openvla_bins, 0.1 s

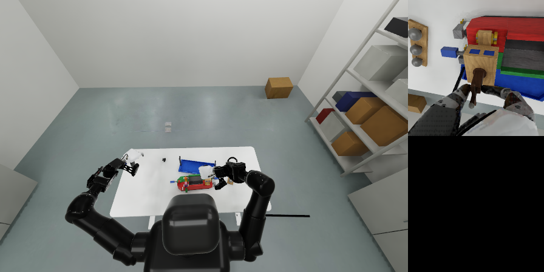R 27 269 1063, 15 31 94, -98 16 10, 12, tips -1 129 191, -1 165 211, -15 121 160, -37 126 155, -59 132 151. L -452 175 1081, 7 47 88, 39 -82 41, 73, tips 4 86 198, 5 187 209, 18 115 159, 40 119 155, 62 123 151. Camera 1141, 2 -63 -77

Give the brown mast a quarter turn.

128 128 128 128 128 128 0 128 128 128 128 128 128 128 128 128 128 128 128 128 128 128 128 128 128 128 128 128 193 128 128 128 128 128 128 128 128 128 128 128 128 128 128 128
